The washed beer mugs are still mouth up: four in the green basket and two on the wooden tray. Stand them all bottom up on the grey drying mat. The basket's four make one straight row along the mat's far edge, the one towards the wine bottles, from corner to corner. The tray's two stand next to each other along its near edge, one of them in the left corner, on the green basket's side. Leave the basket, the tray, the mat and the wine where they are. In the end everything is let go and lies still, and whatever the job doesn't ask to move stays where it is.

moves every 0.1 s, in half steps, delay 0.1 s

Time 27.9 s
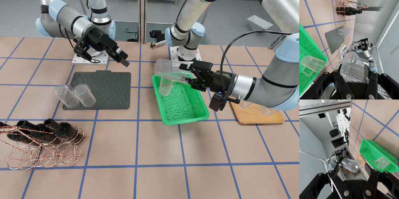C560 R485592343582528451498588547088 L530593335416522550472404495075

R604496511483500447500 L471496467507500543490
R584498511485500456500 L482498480504500526490
R563498510489500465500 L490498488501498513490
R539500509493500478500 L495498493501500506490
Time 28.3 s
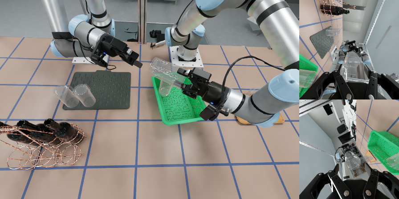C560 R497592344586508449516590541088 L526592331414502551493401491075

R521500505497500487500 L498498498
R512500503497500493500 L498498498
R506498501
hold
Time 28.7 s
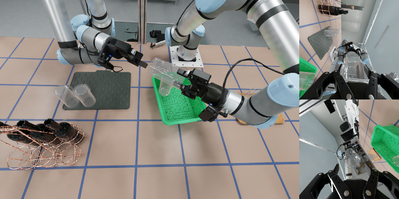C560 R501592345586500449523589540088 L526592330414500550495401491075

hold
hold
hold
hold
